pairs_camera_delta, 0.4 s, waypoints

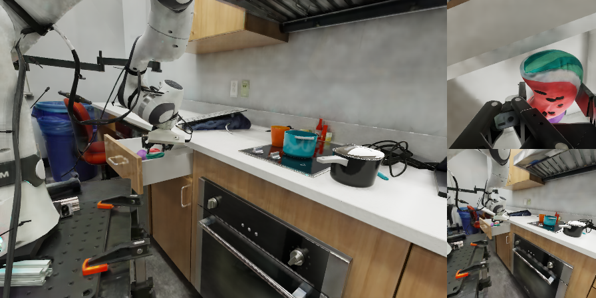R -303 18 969, -38 71 59, -88 -9 -46, 57. Camera 229, 6 -96 -27

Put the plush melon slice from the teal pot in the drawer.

position x=-6 y=+32 z=+18 rotation rx=-3.3 ry=-0.2 rz=+0.3 grip=-40
